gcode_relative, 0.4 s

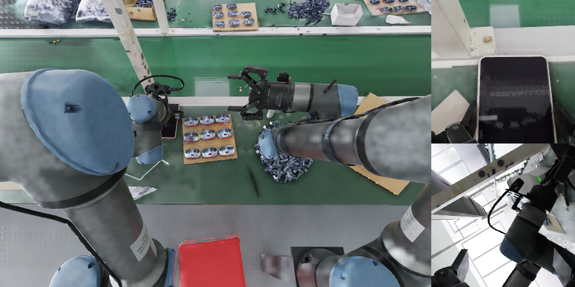R 471 -25 271, 20 97 -14, -50 -2 -86, 88. L 568 207 11, 50 -2 -87, -3 -100 1, 78. Camera 72 2 759, 44 1 -90, 0 -100 -1

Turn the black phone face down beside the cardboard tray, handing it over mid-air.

T1 G91 G1 X-0.1 Y1.4 Z0.5 A0.5 B0.0 C0.4 S87.6
T2 G91 G1 X0.0 Y0.0 Z0.0 A0.0 B0.0 C0.0 S38.7
